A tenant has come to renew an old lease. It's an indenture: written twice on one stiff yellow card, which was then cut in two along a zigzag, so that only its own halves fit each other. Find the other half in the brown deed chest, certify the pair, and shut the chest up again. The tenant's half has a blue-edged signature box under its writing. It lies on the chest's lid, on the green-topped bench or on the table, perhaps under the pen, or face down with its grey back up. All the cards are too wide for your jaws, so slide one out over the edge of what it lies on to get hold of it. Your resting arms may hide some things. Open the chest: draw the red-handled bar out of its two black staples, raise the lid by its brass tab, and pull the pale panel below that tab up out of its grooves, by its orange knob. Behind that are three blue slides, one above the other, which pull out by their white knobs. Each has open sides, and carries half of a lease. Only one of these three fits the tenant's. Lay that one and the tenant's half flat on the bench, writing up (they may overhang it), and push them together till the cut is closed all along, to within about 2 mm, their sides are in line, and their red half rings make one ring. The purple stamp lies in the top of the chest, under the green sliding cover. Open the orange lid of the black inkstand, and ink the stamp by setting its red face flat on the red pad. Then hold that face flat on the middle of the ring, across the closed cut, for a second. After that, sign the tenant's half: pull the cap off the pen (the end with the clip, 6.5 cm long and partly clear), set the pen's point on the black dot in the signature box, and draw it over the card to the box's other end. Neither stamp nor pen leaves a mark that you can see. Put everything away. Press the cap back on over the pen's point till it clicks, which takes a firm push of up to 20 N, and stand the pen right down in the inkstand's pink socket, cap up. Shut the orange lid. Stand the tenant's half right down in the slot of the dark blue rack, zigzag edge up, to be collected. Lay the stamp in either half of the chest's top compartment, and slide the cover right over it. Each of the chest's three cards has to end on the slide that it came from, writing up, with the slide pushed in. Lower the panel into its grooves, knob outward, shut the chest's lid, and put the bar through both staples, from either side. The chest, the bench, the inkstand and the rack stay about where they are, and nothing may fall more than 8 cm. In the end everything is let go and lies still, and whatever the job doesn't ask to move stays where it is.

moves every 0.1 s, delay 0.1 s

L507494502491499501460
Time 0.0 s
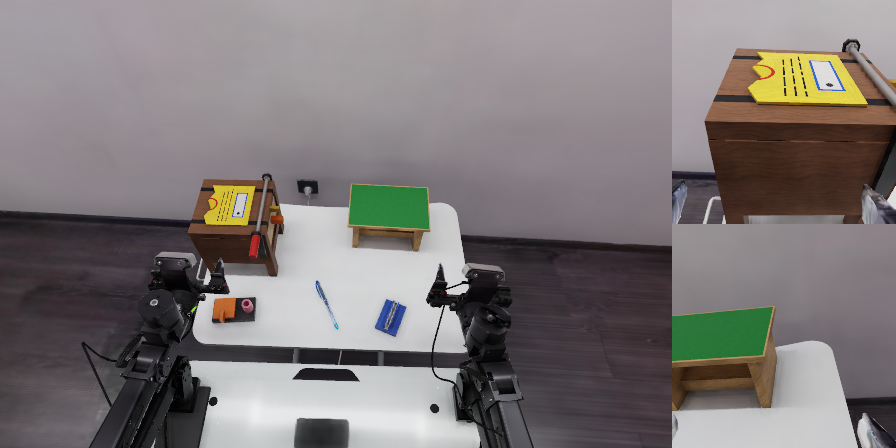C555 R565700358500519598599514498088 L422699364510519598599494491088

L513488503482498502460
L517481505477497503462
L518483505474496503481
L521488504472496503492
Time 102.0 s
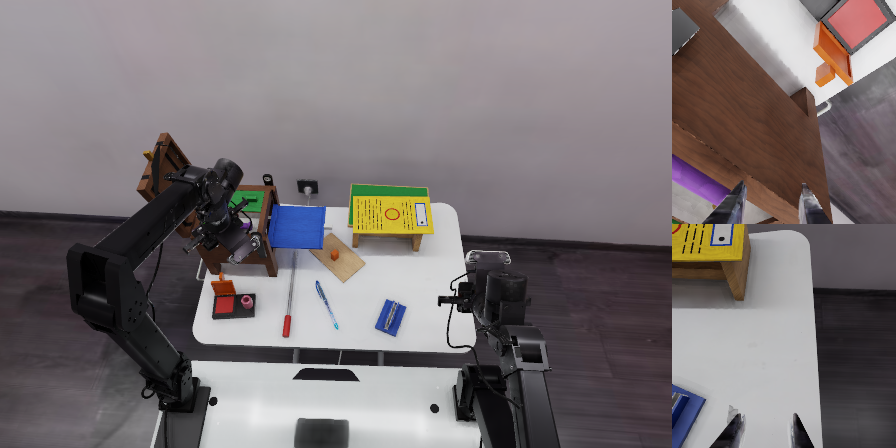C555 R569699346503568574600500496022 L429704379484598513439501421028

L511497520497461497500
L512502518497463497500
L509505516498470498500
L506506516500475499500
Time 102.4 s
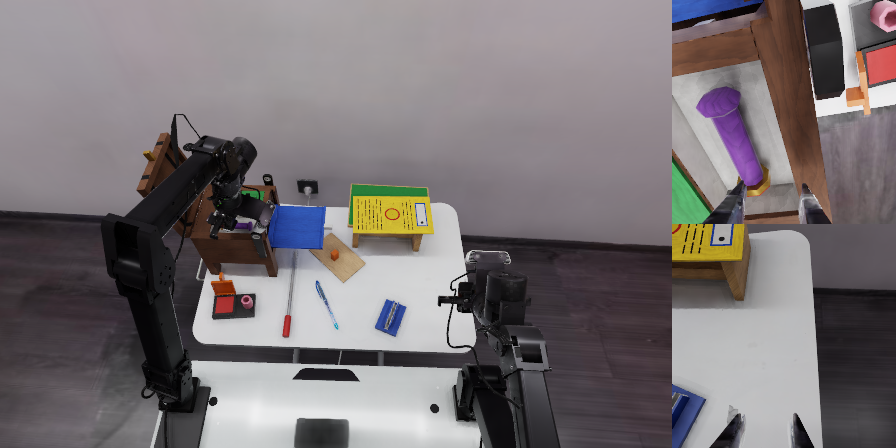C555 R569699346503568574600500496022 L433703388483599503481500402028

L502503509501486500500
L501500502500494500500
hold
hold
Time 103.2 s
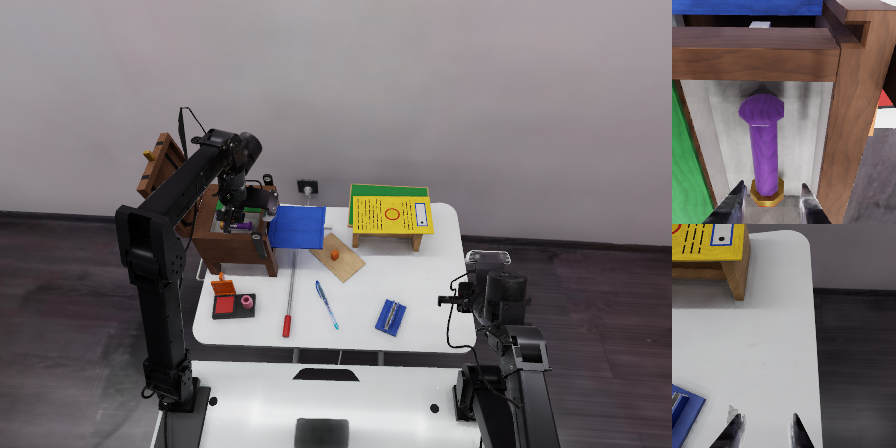C555 R569699346503568574600500496022 L435704391483599501497500400028

L501515506501501500500
L500506501500500500500
L499504501
L499509503501500500500
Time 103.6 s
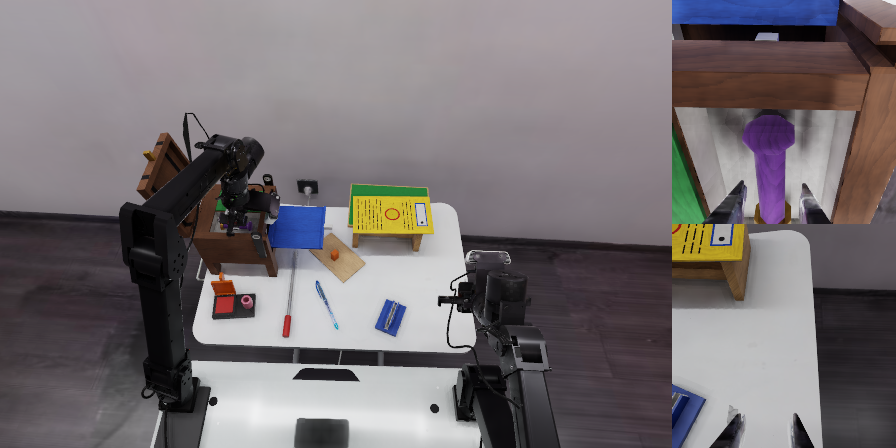C555 R569699346503568574600500496022 L435709393483599501497500400028

L498512503
L498513503
L498507500
L498502498499501500500
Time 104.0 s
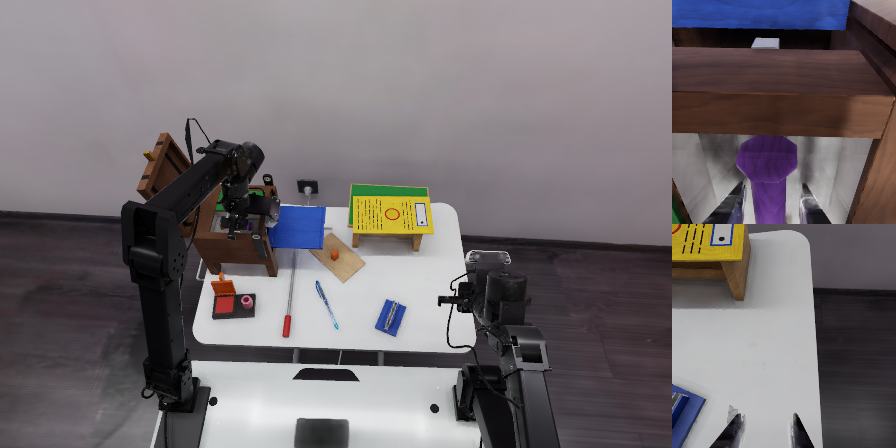C555 R569699346503568574600500496022 L434713393483599501498500400028

L499499498
hold
L500499500500501500472
L500499500500501500472
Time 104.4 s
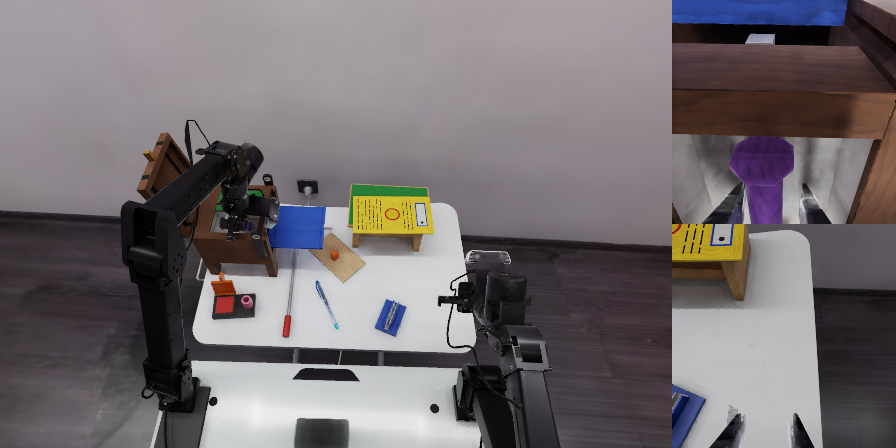C555 R569699346503568574600500496022 L434713393483599500498500400022

L500499500500501500486
L500499500500500500487
L500499500500500500487
hold
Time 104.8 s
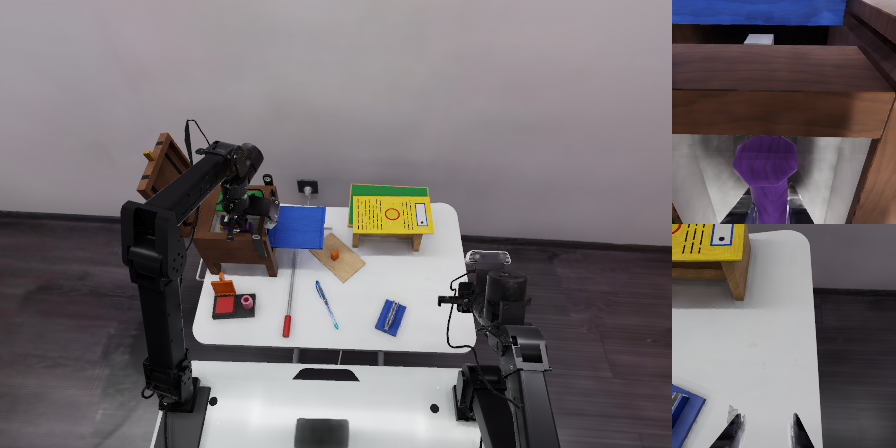C555 R569699346503568574600500496022 L434713393483599500497500400015

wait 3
L500493498
L501486496498500501490
L501479494
L501475492
L500476491
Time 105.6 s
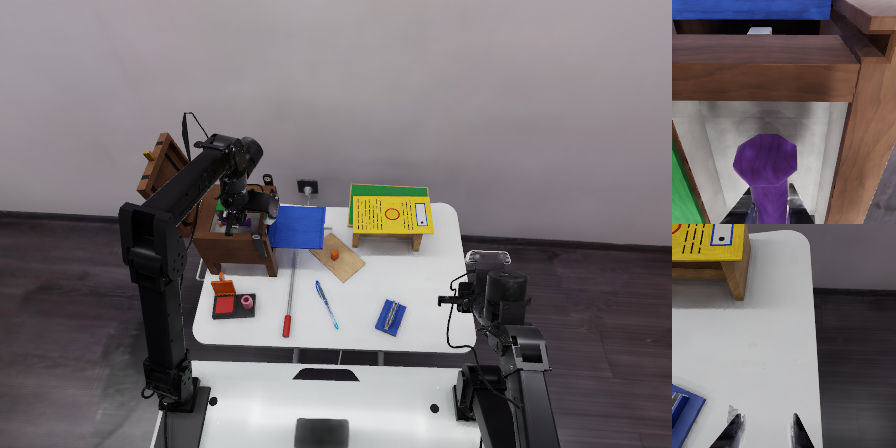C555 R569699346503568574600500496022 L434707392483598499496499400015

L500475492
L499488483502499494490
L499501473504499488490
L497509461504499483490
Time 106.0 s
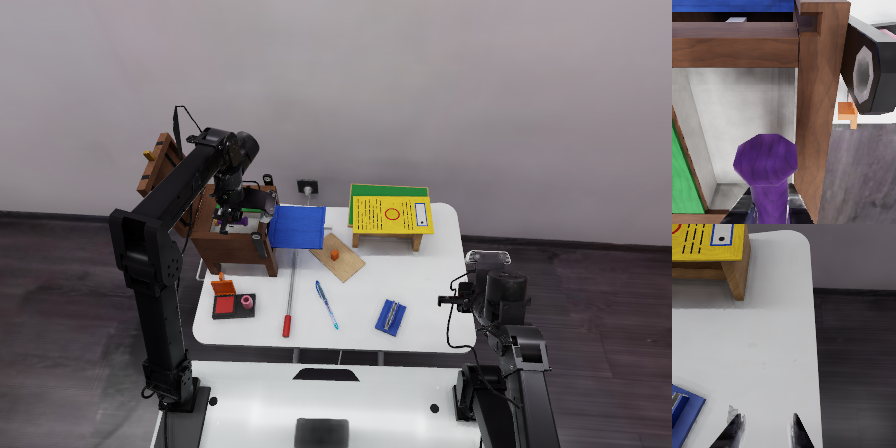C555 R569699346503568574600500496022 L434701386486599499497498400015

L494511457504499482490
L492514449503499479490
L492516446504499476490
L492518446504499472490
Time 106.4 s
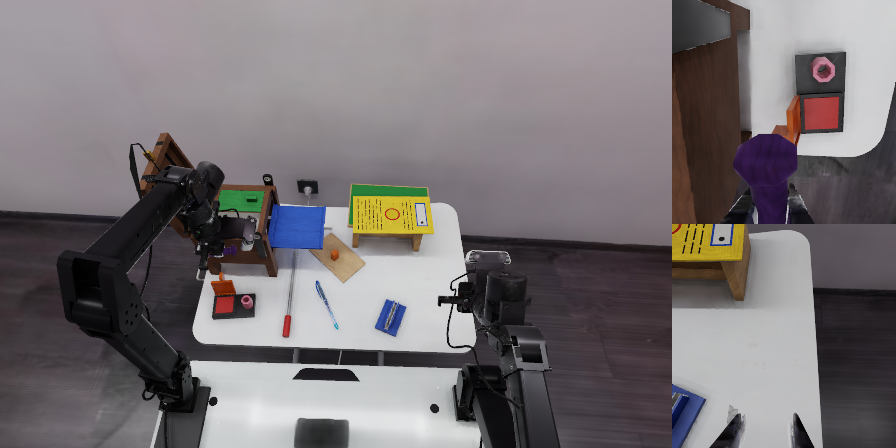C555 R569699346503568574600500496022 L430706366510600501501501400015

L492518448505500469490
L495518454503500468490
L499516458501500468490
L502516471502500467490
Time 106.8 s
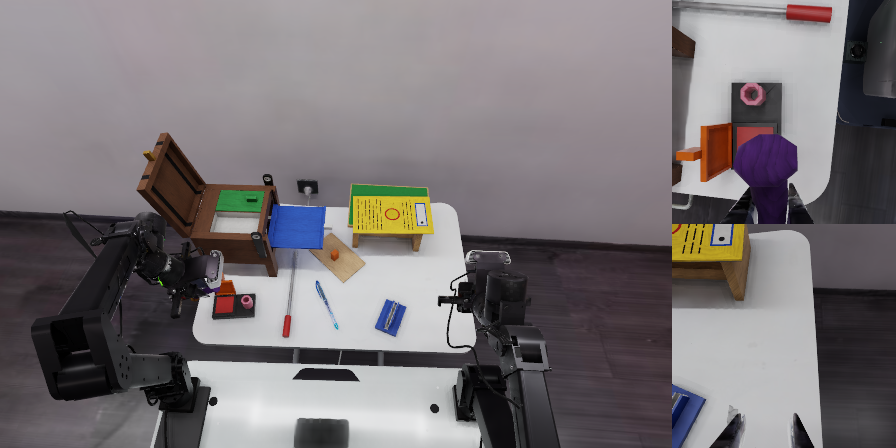C555 R569699346503568574600500496022 L424713346545589504507501400015

L502515481504499466490
L501517498508499467490
L500517508509499469490
L502514518508498470490
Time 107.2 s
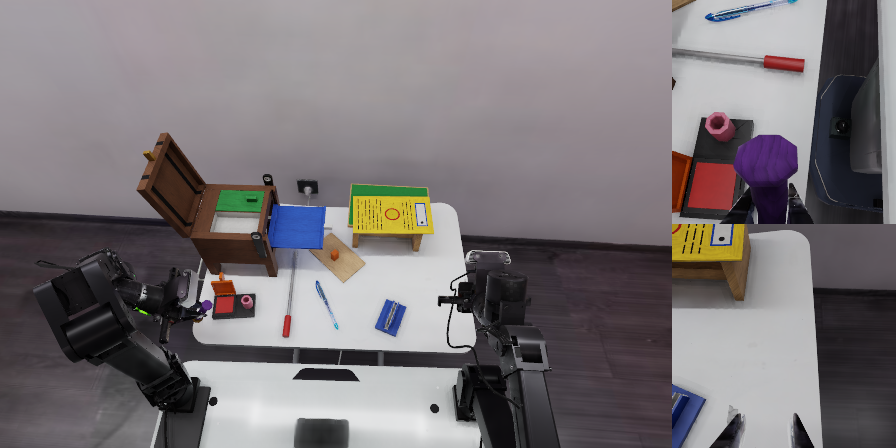C555 R569699346503568574600500496022 L423720340576564507510498401015

L504511524506497471490
L506510532505496472490
L506509536503496473490
L506510531502496479490
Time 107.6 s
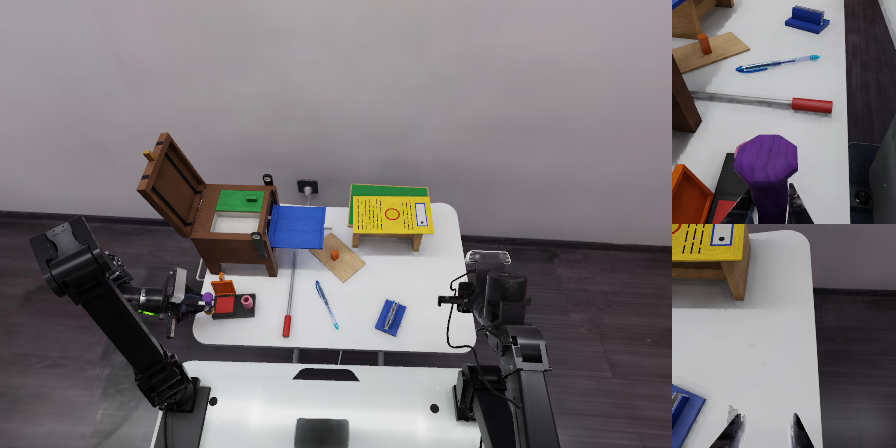C555 R569699346503568574600500496022 L423727350594533512512500401015

L505510523501496485490
L504515511500498492490
L503521503499500496490
L502515499
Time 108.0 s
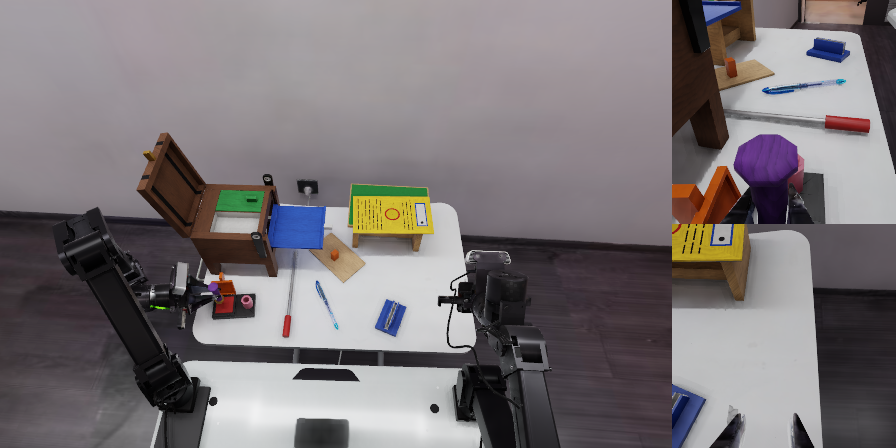C555 R569699346503568574600500496022 L424733358597518515515500401015

L502506498
L502499498
L502499497
L502499497
L502499497
L502499498
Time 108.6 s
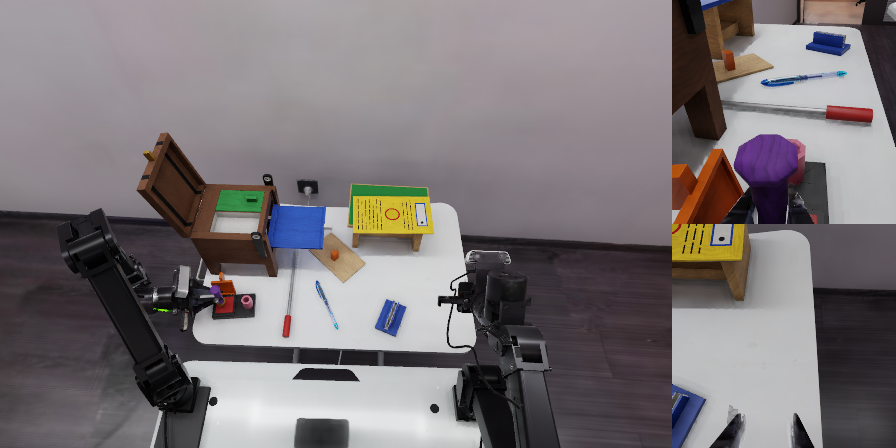C555 R569699346503568574600500496022 L425736358597518514514500401015

hold
hold
hold
L500501501
L500503502
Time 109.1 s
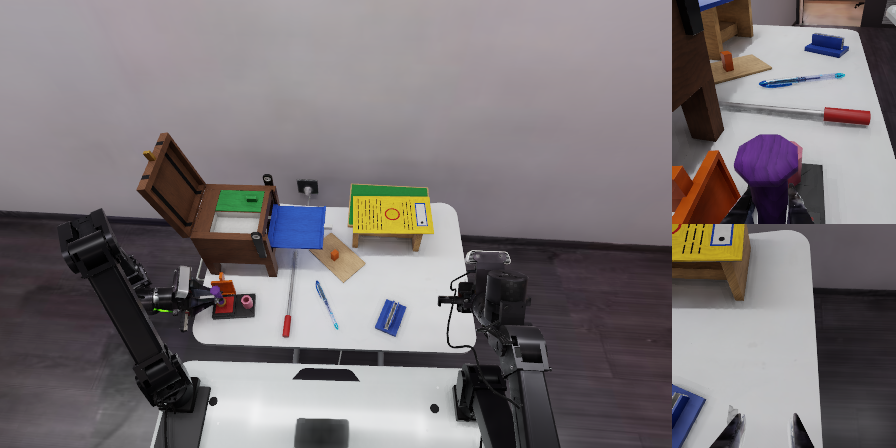C555 R569699346503568574600500496022 L425736358597517514514499401015

L500503502
hold
L500504501
L500506500501500501490
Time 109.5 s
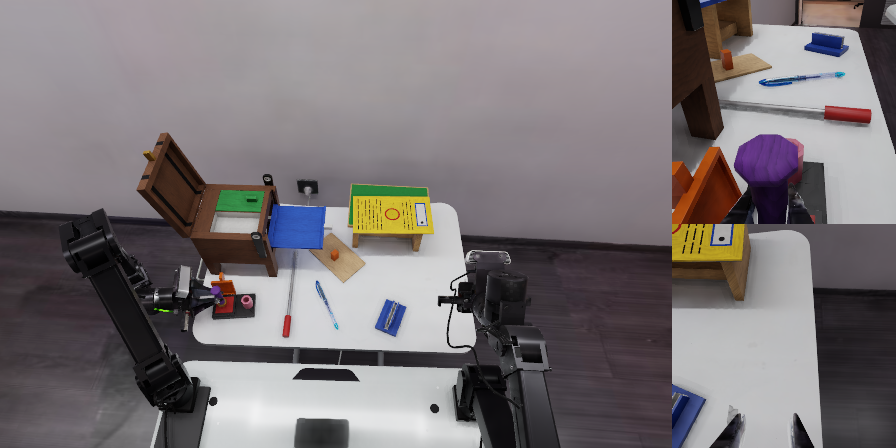C555 R569699346503568574600500496022 L425737358598517514514499401015

L500508500
L500509500
L500507500
L500504500
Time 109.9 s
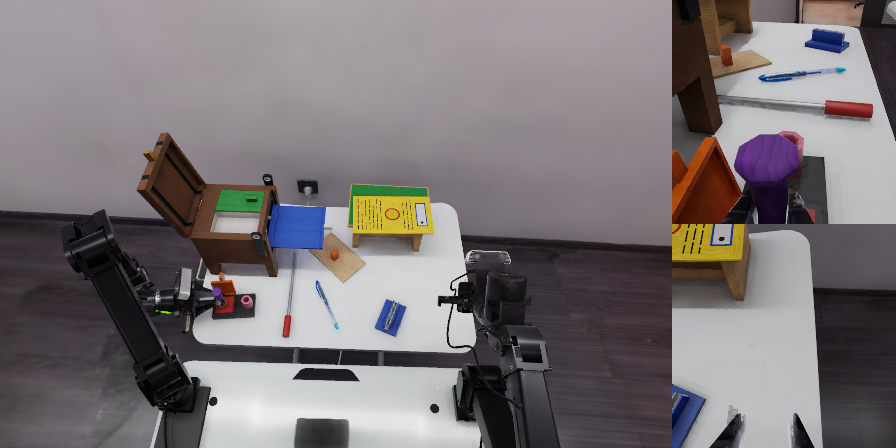C555 R569699346503568574600500496022 L425739358598517514514499401015

L499504499502502502490
L499504499502502502490
L500504499
L500504499
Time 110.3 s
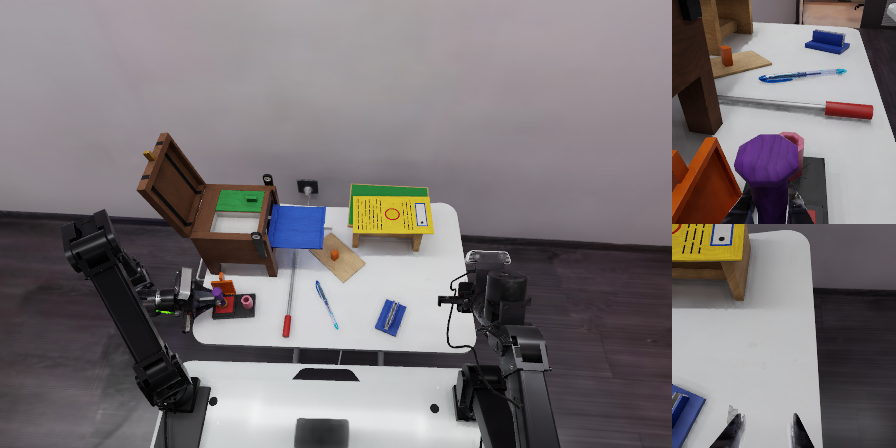C555 R569699346503568574600500496022 L425739358598517514514498401015

L499504499
L500504499
L500504500
L499504500
L499504500
L499504500
L500494501500499500490
L500484503499498499490
L496481501497499501490
L492479499493500502490
L480493502490498507490
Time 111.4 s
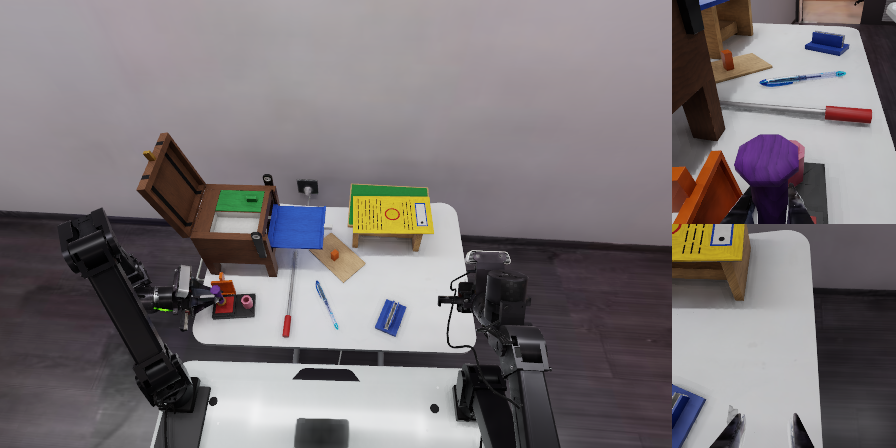C555 R569699346503568574600500496022 L424736358597519513514499401015

L471506507488496511490
L468513513493495515490
L469512516497496516490
L468514530507498520490
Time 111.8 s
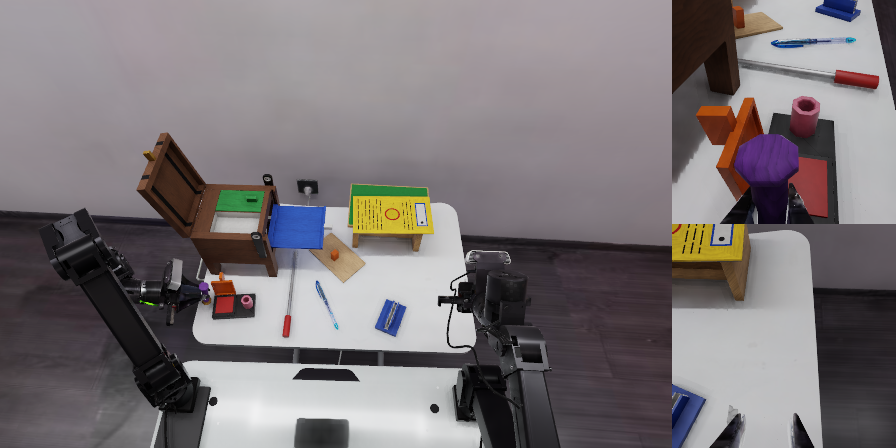C555 R569699346503568574600500496022 L414738361592536514517494402015

L466518542514500523490
L462514555519501526490
L460508561520500527490
L460497565521497525490
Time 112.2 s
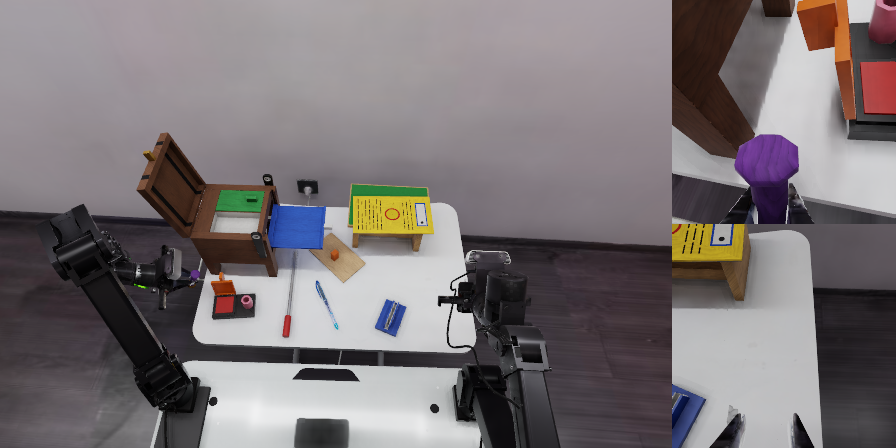C555 R569699346503568574600500496022 L401746377578559522514517402015

L461489566521496524490
L464478566522495521490
L466471566522495520490
L469462564523494517490
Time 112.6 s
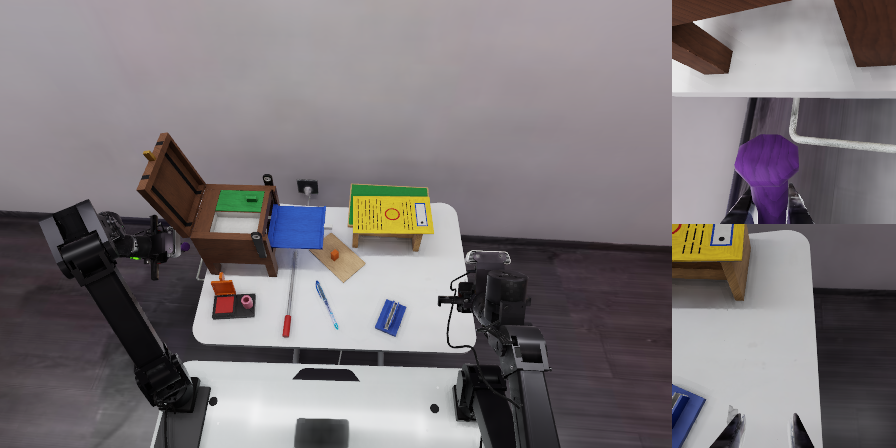C555 R569699346503568574600500496022 L388743400557572541508545411015

L471455563524494516490
L475447560524494515490
L477442558524494514490
L480436554525495512490
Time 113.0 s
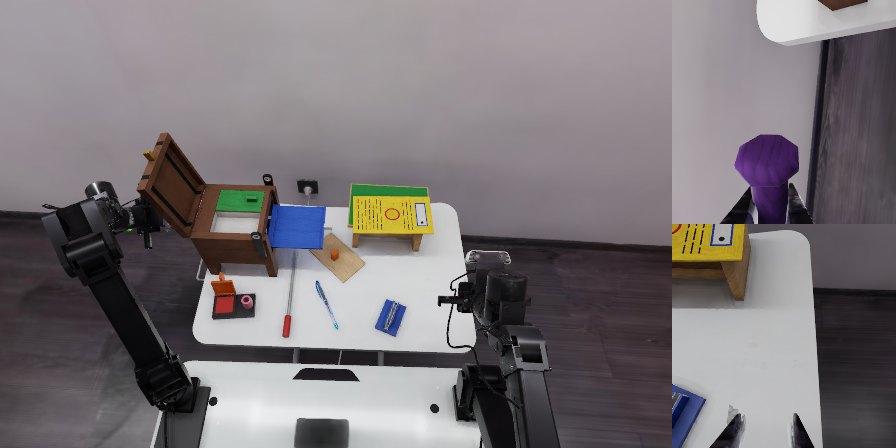C555 R569699346503568574600500496022 L378731422539567563502568426015

L483431551526495511490
L487426545526495510490
L490421542526495510490
L494417537526496508490
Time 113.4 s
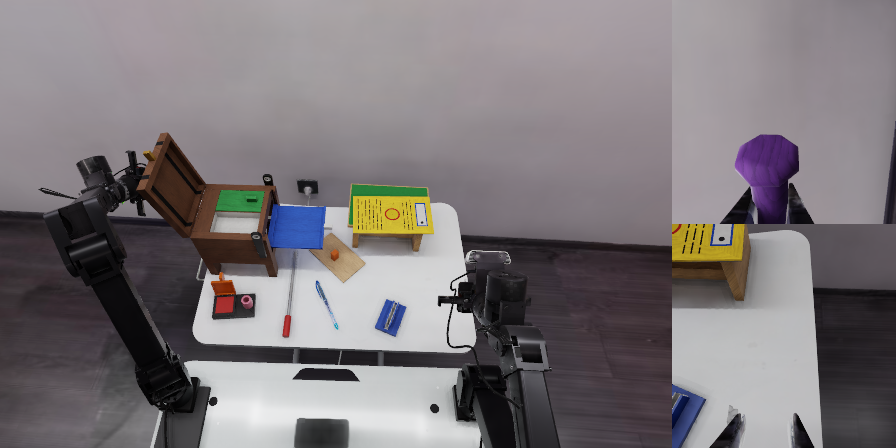C555 R569699346503568574600500496022 L373711439526552582496585448015

L497415533527497508490
L500413526527497507490
L502411521528497506490
L505408515528498505490
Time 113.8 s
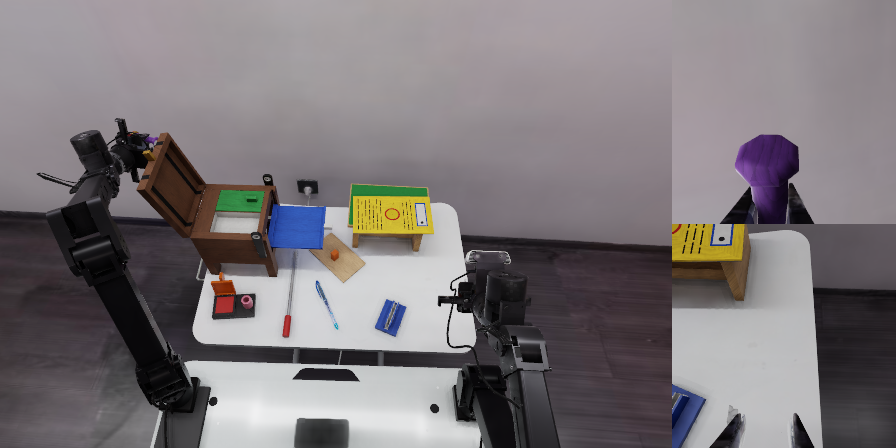C555 R569699346503568574600500496022 L372686451518528594490596473015

L507406511528498505490
L510411505526499504490
L511417500525500503490
L515431497520501501490
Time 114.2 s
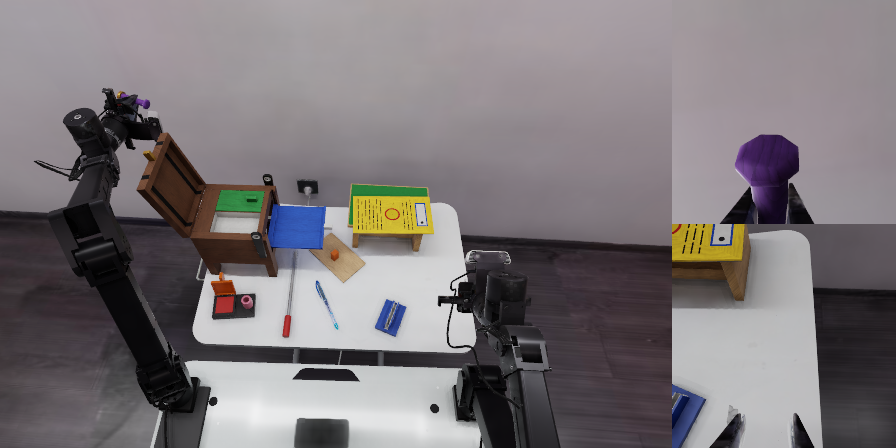C555 R569699346503568574600500496022 L374660456516501599486599501015

L518441495516502500490
L532445493513507494490
L547444491512512489490
L561444488510517484490
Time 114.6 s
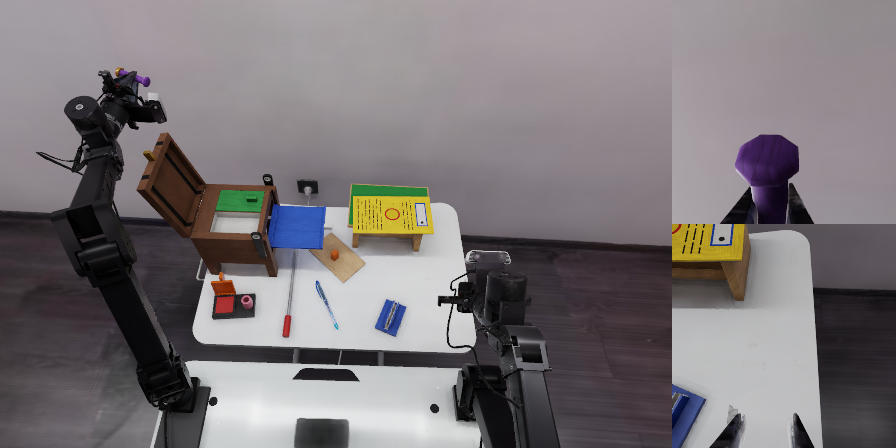C555 R569699346503568574600500496022 L383645456520486597492598515015

L567446486508520481490
L569456486504522479490
L570465487500524478490
L564478489496522480490
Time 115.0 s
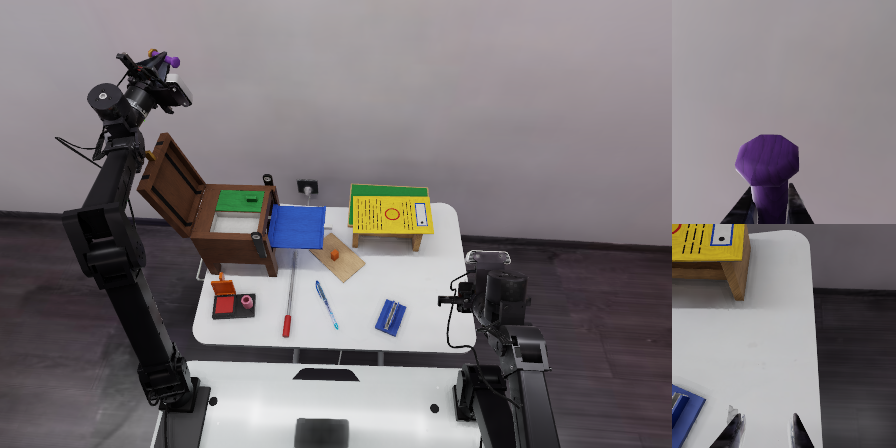C555 R569699346503568574600500496022 L407632454538477590520597517015

L556486491493520482490
L549500495491517485490
L545511499488516488490
L548524503486516490490
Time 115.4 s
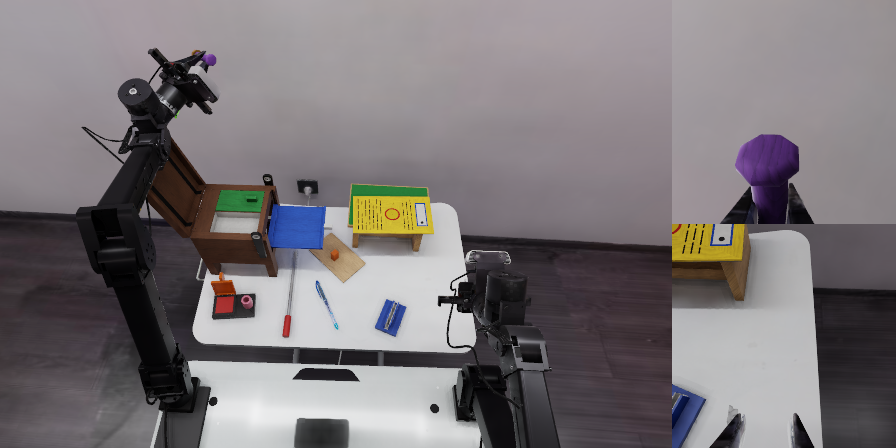C555 R569699346503568574600500496022 L429632452553478582542591498015

L553535505483517491490
L557536501483518492490
L557533498484517492490
L556532494484517492490
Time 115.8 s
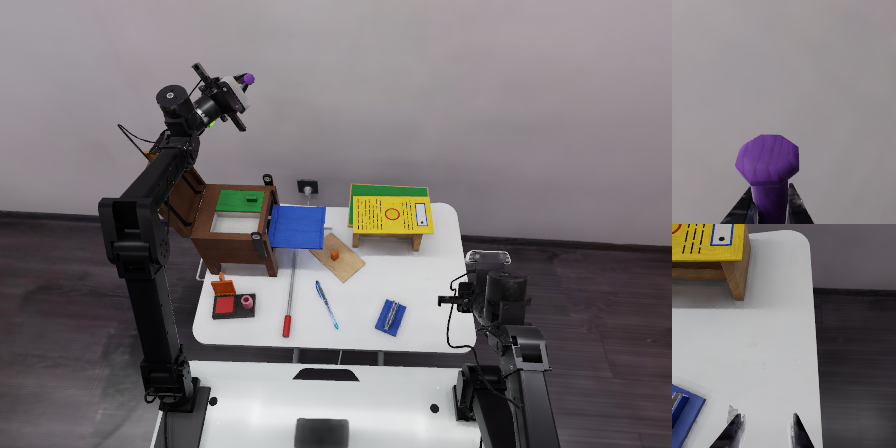C555 R569699346503568574600500496022 L449649454567490573547582467015

L556532492483516493490
L555533488483516494490
L554533486483516494490
L554532482483516494490
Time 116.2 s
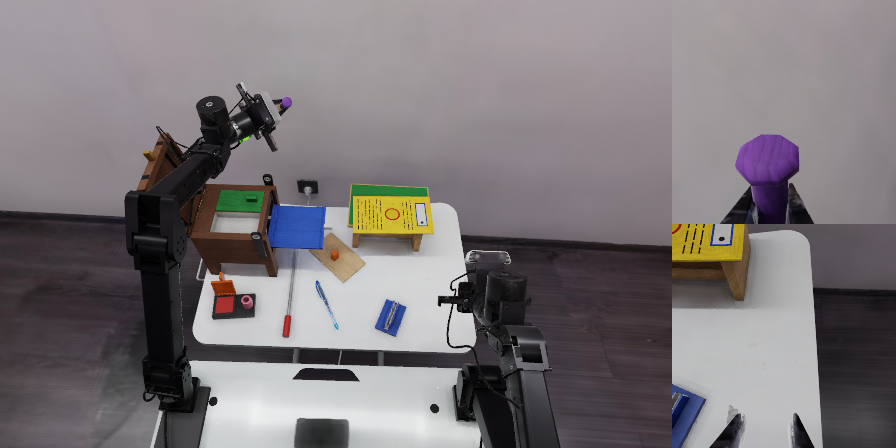C555 R569699346503568574600500496022 L470666450580501560544567440015

L553532480482515495490
L553531476482515496490
L553531474482516496490
L552529470482516496490
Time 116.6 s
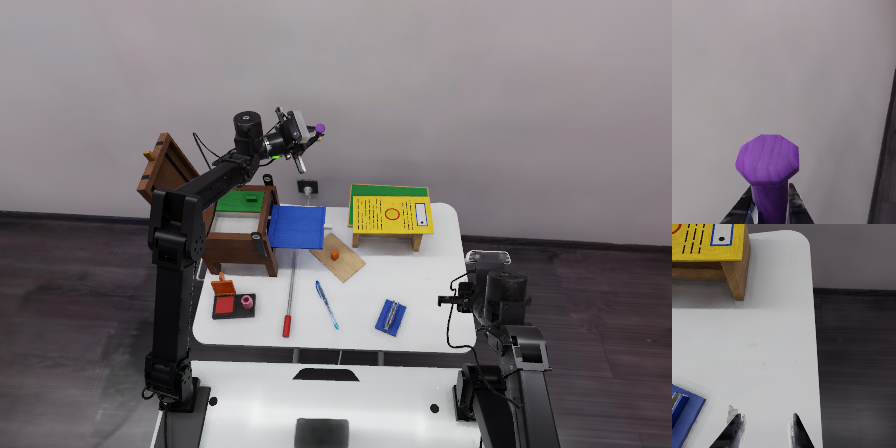C555 R569699346503568574600500496022 L490682442590511542533547418015

L551527468482515497490
L552523464482515497490
L553521462483515497490
L553516459483515497490
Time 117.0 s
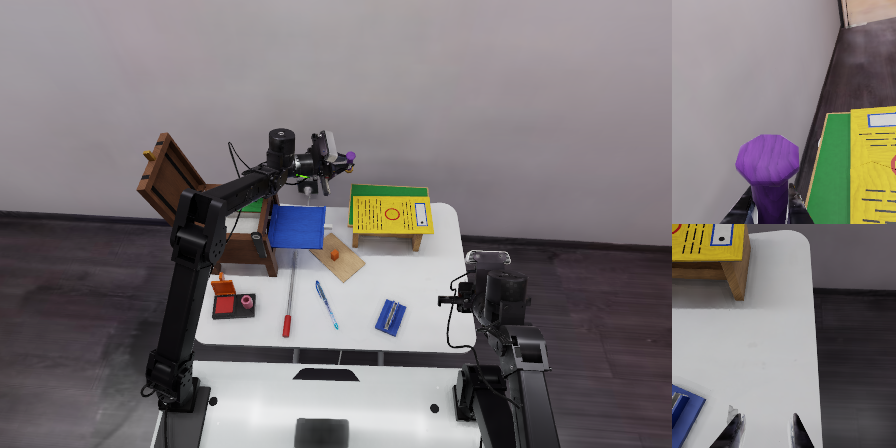C555 R569699346503568574600500496022 L510696430596518522518523404015

L553511458484515497490
L546503462487513497490
L539498466490511497490
L527496478495507497490
